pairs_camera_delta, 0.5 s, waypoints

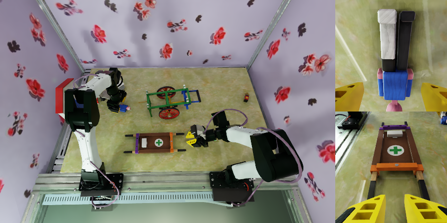R 106 141 821, -90 25 35, -4 -86 50, 22. L -278 -35 959, 1 52 85, 27 -82 50, 66. Camera 847, 0 -50 -86

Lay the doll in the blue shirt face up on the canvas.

R: rotation rx=+0.0 ry=-0.1 rz=+0.0 grip=+1 | L: position x=+4 y=+8 z=+19 rotation rx=+1.0 ry=+0.2 rz=+0.0 grip=+1
